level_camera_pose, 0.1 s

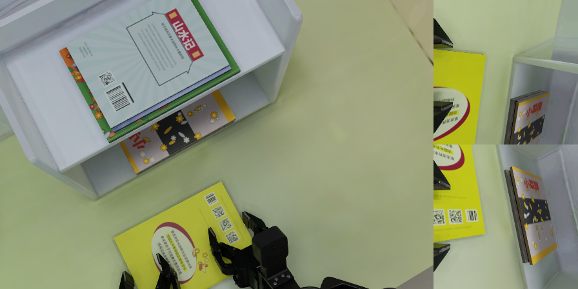R 22 1064 79, -47 56 69, 88 21 43, 63. L -128 1064 5, -27 56 79, 87 -21 44, 63. Camera 1086, 0 98 21, 100 0 0
R505766270453556569588521543063 L468766251473556579587479544063

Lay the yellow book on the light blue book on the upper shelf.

R502765268452556568587522544062 L472765252475556579587478543062
